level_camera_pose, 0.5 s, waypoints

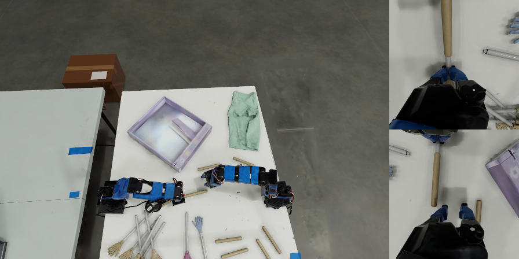R 56 845 212, -28 96 4, -30 -13 94, 27. L -64 881 137, -11 99 1, 23 4 -97, 8. Camera 911, 1 88 47, 100 -1 0
R514711303472596504470487594027 L484720284489599501523504403008

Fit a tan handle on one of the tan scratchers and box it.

R527720321480598509473486595033 L486705299505600501567497426000
